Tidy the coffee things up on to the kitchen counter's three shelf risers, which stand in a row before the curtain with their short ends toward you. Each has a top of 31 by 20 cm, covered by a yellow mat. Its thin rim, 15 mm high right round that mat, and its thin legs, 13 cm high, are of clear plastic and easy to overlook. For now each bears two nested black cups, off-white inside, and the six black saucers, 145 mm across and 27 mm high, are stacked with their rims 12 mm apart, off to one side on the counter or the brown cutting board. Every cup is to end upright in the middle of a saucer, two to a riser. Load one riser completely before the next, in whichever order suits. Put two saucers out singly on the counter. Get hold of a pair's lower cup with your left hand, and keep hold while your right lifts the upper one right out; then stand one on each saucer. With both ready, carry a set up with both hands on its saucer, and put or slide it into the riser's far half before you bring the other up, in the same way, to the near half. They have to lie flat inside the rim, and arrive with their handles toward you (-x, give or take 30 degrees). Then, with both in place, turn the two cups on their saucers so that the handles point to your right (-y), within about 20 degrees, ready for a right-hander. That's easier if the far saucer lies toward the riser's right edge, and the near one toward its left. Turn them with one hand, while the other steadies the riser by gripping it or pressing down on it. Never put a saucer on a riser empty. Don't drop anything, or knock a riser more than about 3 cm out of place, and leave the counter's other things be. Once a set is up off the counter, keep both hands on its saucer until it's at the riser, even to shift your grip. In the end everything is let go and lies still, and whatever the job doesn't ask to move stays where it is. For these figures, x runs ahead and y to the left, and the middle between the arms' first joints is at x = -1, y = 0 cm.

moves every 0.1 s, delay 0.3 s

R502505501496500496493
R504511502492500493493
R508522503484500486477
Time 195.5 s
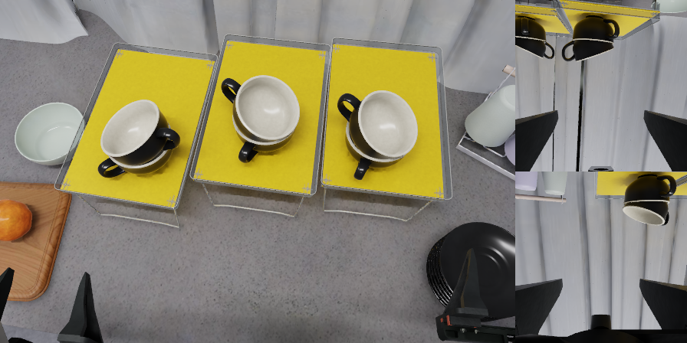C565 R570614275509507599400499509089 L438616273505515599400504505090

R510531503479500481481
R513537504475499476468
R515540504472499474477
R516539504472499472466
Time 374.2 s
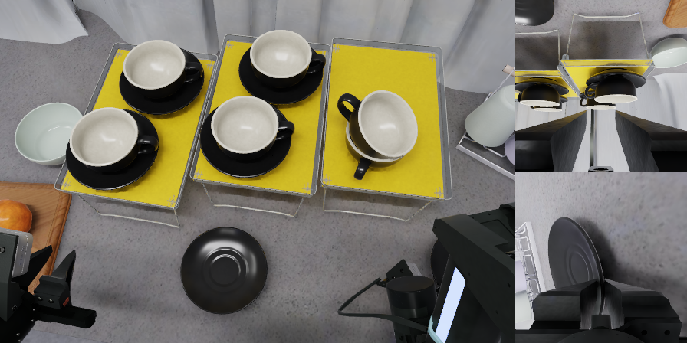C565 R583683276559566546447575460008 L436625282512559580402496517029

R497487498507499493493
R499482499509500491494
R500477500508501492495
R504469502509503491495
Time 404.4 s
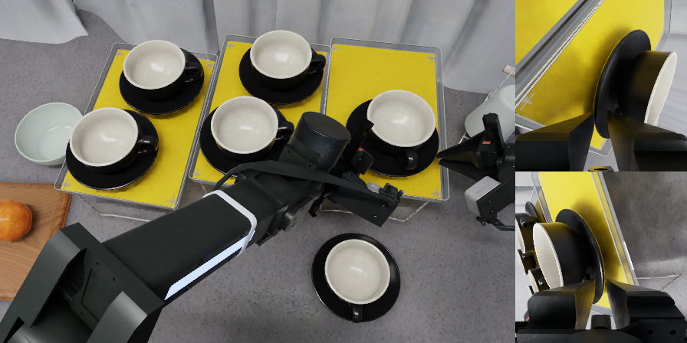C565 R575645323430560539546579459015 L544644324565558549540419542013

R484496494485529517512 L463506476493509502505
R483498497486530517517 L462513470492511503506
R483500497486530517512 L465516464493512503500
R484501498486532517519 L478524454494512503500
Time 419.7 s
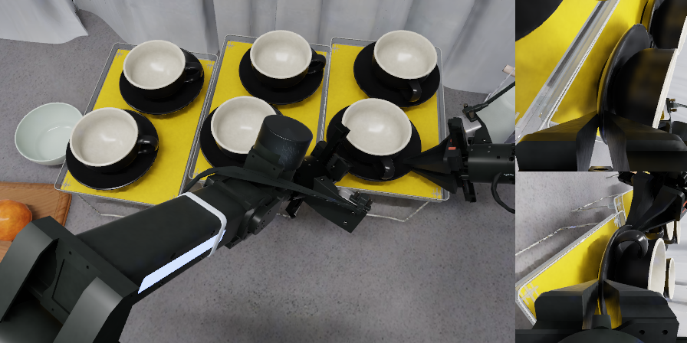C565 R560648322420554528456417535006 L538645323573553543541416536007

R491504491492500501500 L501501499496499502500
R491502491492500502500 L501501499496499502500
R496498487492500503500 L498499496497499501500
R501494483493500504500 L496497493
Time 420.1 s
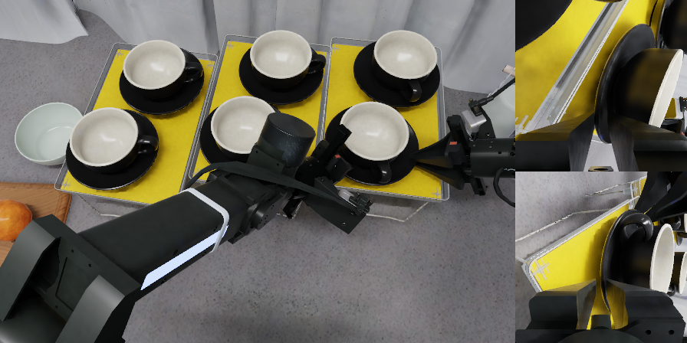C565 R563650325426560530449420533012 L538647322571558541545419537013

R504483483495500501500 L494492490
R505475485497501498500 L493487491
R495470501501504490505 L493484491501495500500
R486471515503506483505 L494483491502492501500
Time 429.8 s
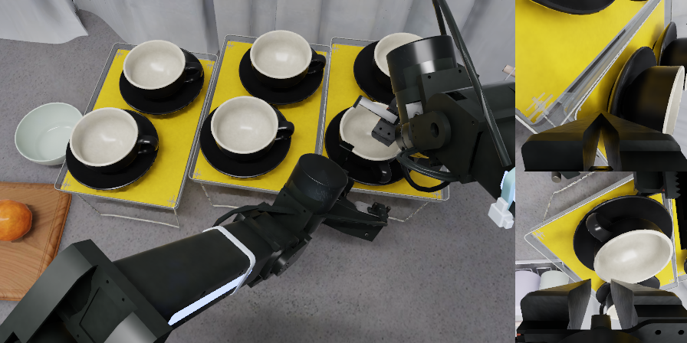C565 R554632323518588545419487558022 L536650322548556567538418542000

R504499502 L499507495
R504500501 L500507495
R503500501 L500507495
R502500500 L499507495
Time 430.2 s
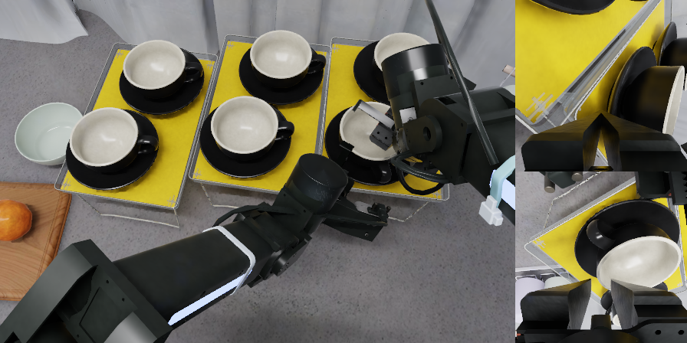C565 R554634323519588545421487559022 L536650322548556567538418542000

L499507495
L500507495
L500507495
L499507495
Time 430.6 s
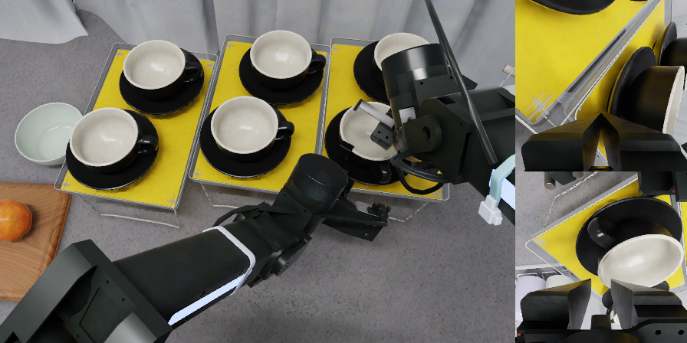C565 R555633323520587545421488560022 L536650322548556567538418542000

R501507501 L499507495
R502514502 L500507495
R501517503 L499507495
R502516504 L500507495
R501508504501499500478 L500507495
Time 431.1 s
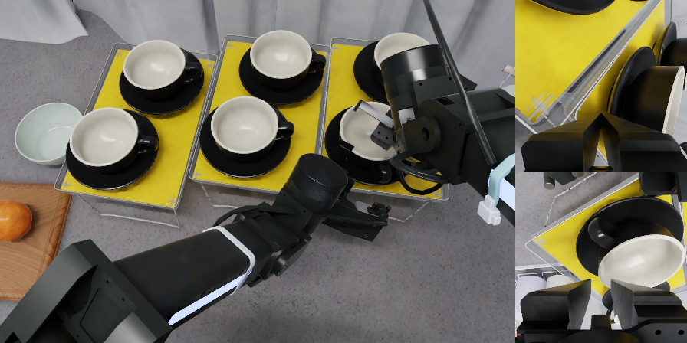C565 R555635323521587544421488560022 L536650322548556567538418542000

R500503503501499500478 L499507495
R499499502501499500490 L499507495
L500507495
L500507495
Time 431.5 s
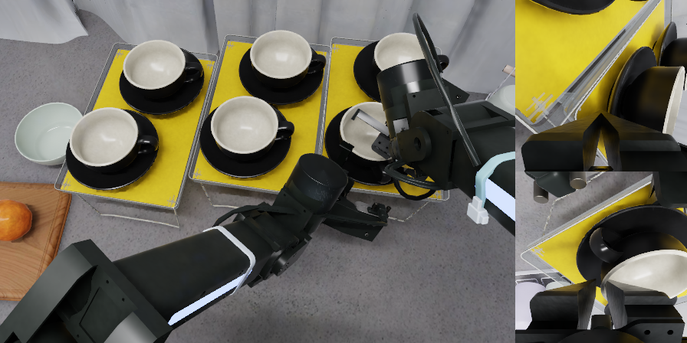C565 R556640324521587544421489560008 L536650322548556567538418542000

L499507495
R500497506498492499497 L500507495
R501493510495486498497 L500507495
R502494513496475498497 L499507495
R503496514498467499497 L499507495
R501496517501462500497 L500507495
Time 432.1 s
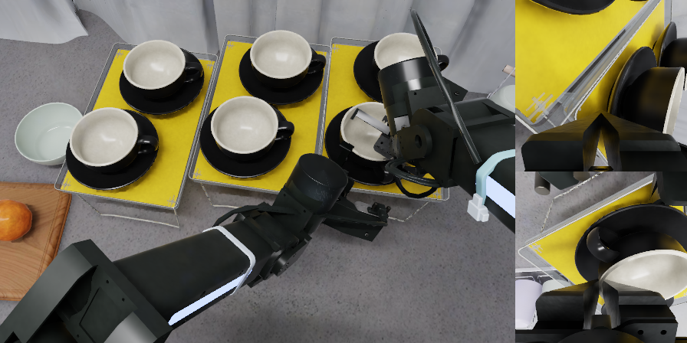C565 R556640325520588544417491556004 L536650322548556567538418542000

R498496517501460500497 L500507495
R494496518502458501497 L499507495
R492497517502458501497 L499507495
R490497515501458501497 L500507495
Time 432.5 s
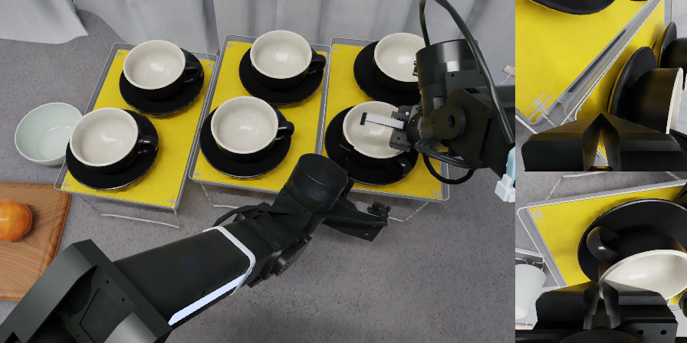C565 R559639330504589545403494522004 L536650322548556567538418542000

R488497513501458501497 L500507495
R487498510501458504497 L499507495
R487499508500459506497 L499507495
R488499505500467507497 L500507495
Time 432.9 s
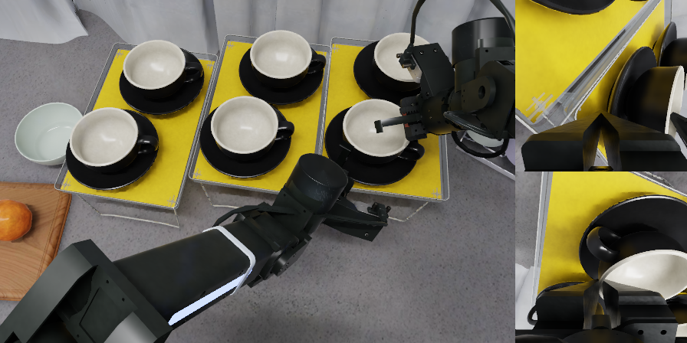C565 R559639336483589542404494473004 L536650322548556567538418542000

R489499501499473507497 L500507495
R490499498499484506497 L499507495
R492498496499492505497 L499507495
R494498497499498504497 L499507495
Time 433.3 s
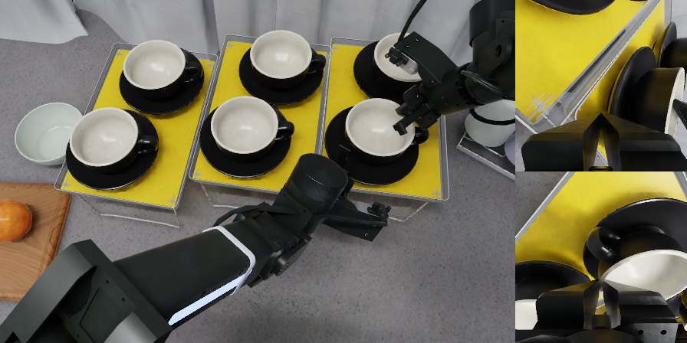C565 R558639341464588530424492435004 L536650322548556567538418542000

R495498498499499504497 L500507495
R495498498499499504497 L500507495
R495498498499499504497 L499507495
R496498498500499503497 L499507495
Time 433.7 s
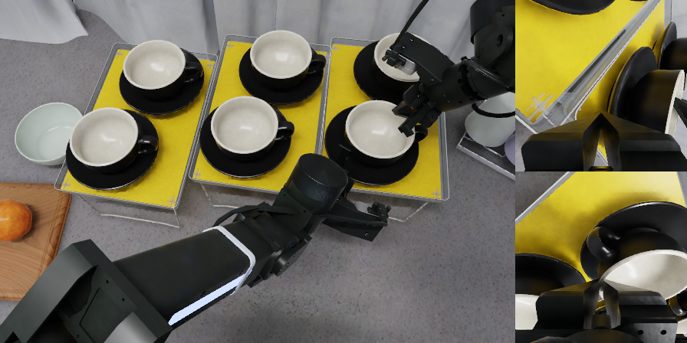C565 R557640341460588527431491428004 L536650322548556567538418542000

R496497499 L500507495
R498497500 L499507495
R499497500 L499507495
R499497501 L500507495
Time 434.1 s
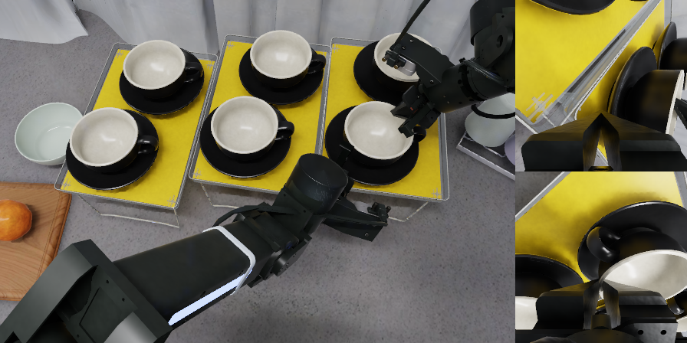C565 R556640341458587525431488428004 L536650322548556567538418542000

R499498501 L500507495
R499498501 L499507495
R499498501 L499507495
R499498501 L499507495
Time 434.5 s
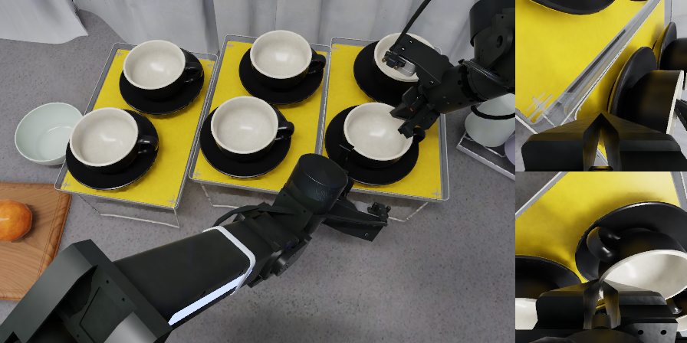C565 R556640340458587525432488428004 L536650322548556567538418542000

L499507495
L500507495
L500507495
L499507495
R500500500500500501520 L499507495
R500500500500500501520 L500507495
R502502500500501499515 L500507495
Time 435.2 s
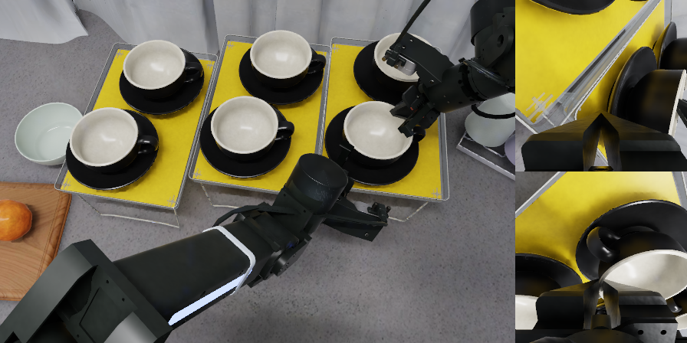C565 R556639340458587525432488428004 L536650322548556567538418542000

R504506498498501497500 L500507495
R504506499498501497500 L499507495
R503504499 L499507495
R502505498 L500507495
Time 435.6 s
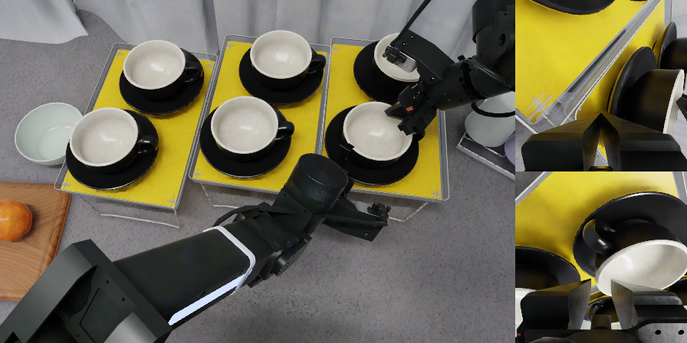C565 R555638341455585527432487427022 L536650322548556567538418542000

R501504498 L500507495
R500502499 L499507495
R501495499 L499496495
R502489499 L499484495
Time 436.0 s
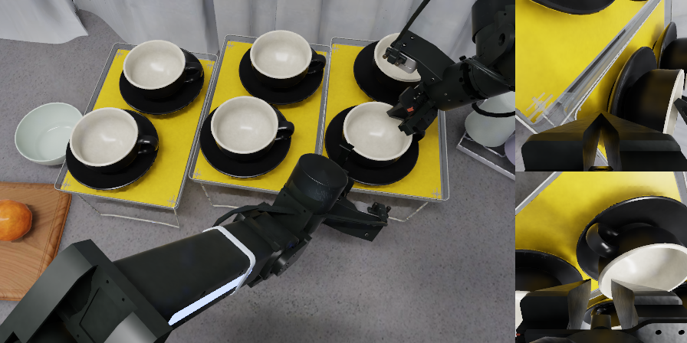C565 R556639341457587526432488428023 L536650322548556567538418542000

R503483497501501500500 L489469492494498498514
R504479495 L481453494493494494507
R505476489503504501500 L468450498491487487509
R505477484505507502500 L456452503491481483500
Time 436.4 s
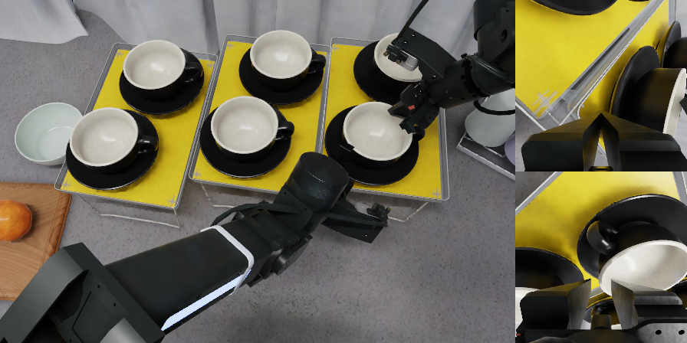C565 R556637341458587526432488428023 L534649320546561564540421546001

R506479478507510502507 L449460502492478481512
R506480477510511502507 L449463498494477481509
R506482472510512502508 L451465495496476480513
R507483471511513502505 L451466494497475480509
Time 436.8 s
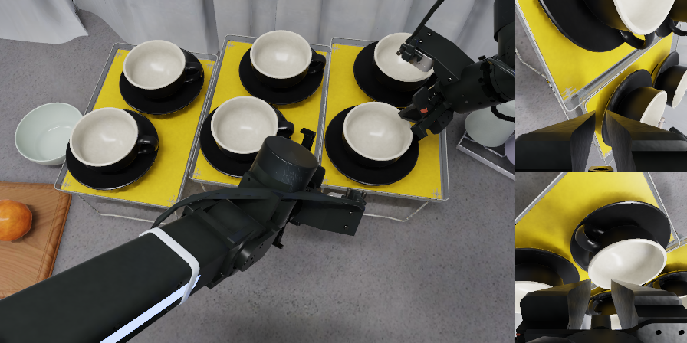C565 R558630334458586530428489432024 L519639317542567561524427564013

R507486469511513502507 L450467493498475479514
R507487468511513502505 L450468492499475479510
R507489467510513502506 L451470490500474478509
R507490467510513502500 L452471488501474478500
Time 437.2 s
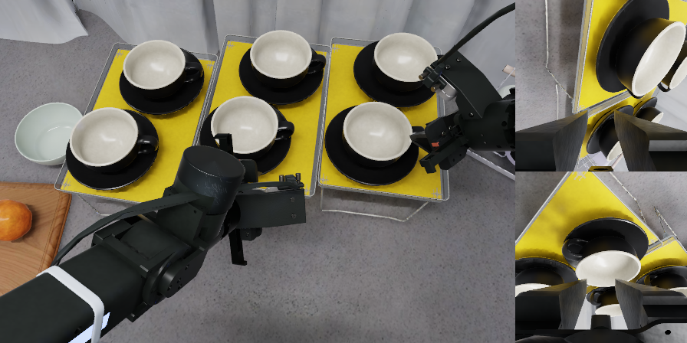C565 R559626321462581544419493442034 L498634311535568564490435575029

R507493467511513502500 L453472487501475478500
R508494467511513502500 L453473486501475478500
R508495467511513502500 L454475484502475477500
R508495466511514502500 L454477483502474477500
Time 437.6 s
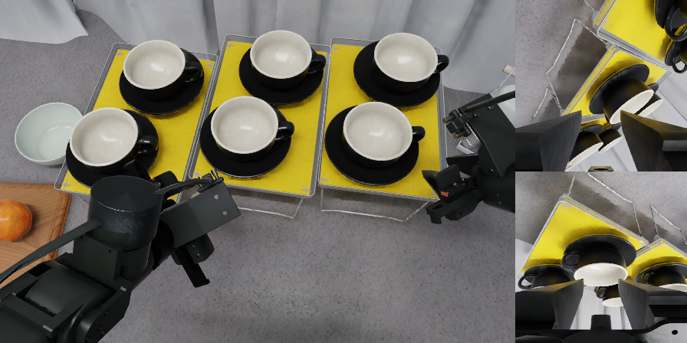C565 R561624305468575557411496455040 L476631303528567569453447570040

R507497467510513502500 L455478482503475478500
R508497469509512502500 L456479481503475478500
R507498475508510501500 L459481481504477479500
R506498478507509501500 L462481482505478481500
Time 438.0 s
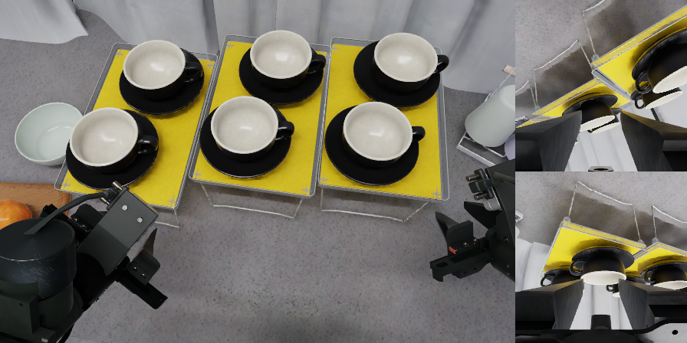C565 R563624290476567570405498469040 L457629293520566573421467552040

R504499484505507501500 L471482488506484485500
R504498488504506501500 L479482493506488489500
R503497495503503500500 L489482500507494495500
R502496499503502500500 L495481505508497499500
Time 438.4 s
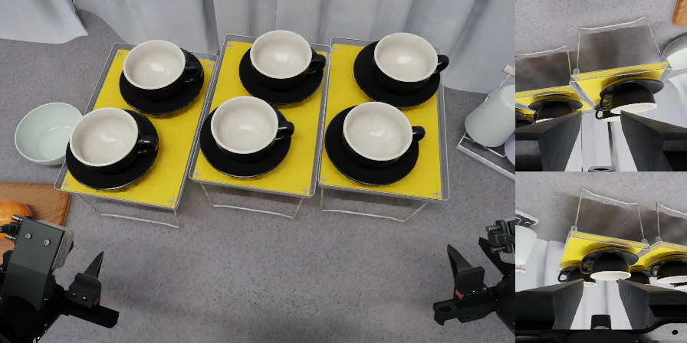C565 R564625280483561577402498480040 L441629283514564575404489527040

R502496501 L497482508508499501500
R502495502 L497481508509499502500
R502494502 L497481508509500502500
R501494502 L497481509509500502500
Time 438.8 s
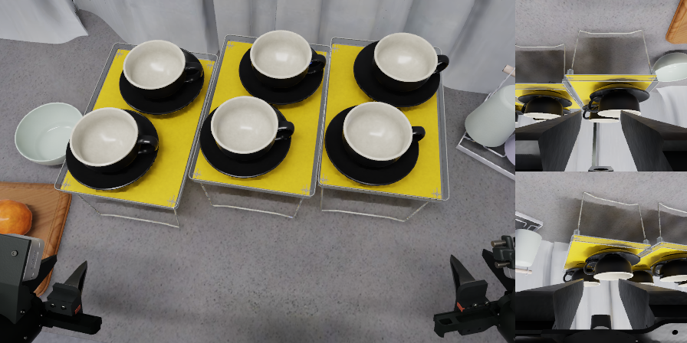C565 R565626278485560579401497484040 L437630280513565575402498519040

R501496502 L497485507507500502500
R501497501 L499489505504500501500
L499494502
L499498501
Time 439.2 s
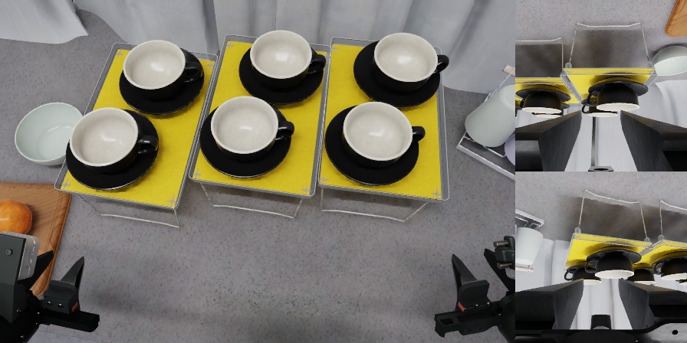C565 R565625278486559580401498484040 L437627281513561578402497518040

hold
hold
hold
hold
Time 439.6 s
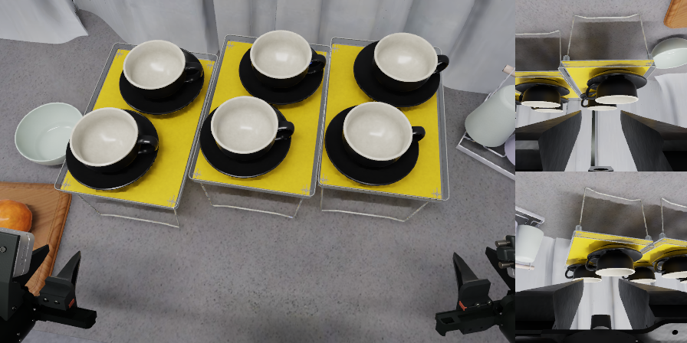C565 R565624278486558580401498484040 L437625282512559580402496518040

hold
hold
hold
hold
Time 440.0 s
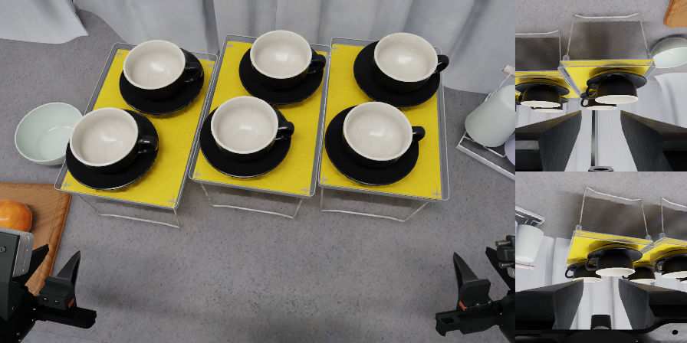C565 R565624278486558580401498484040 L437625282512559580402495518040

hold
hold
hold
hold
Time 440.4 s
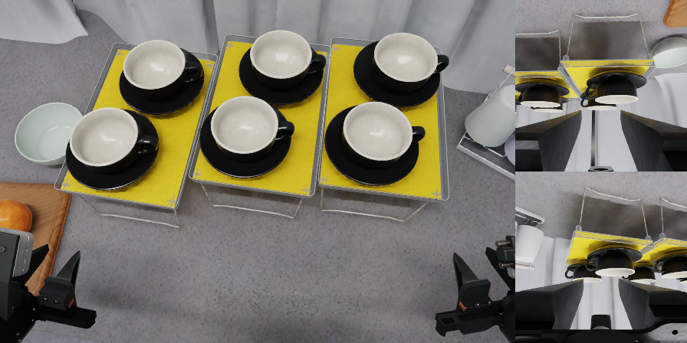C565 R565624278486558580401498484040 L437625282512559580402495518040

hold
hold
hold
hold
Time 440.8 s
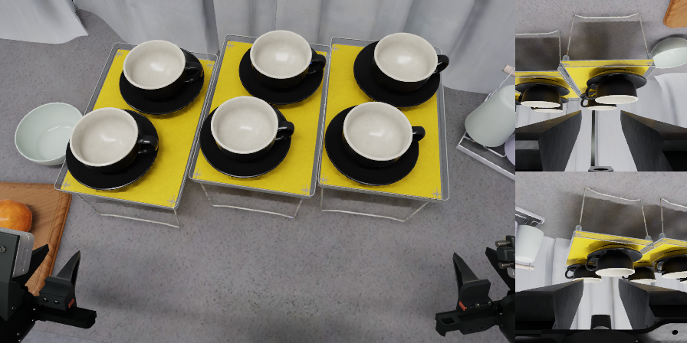C565 R565624278486558580401498484040 L437625282512559580402495518040

done
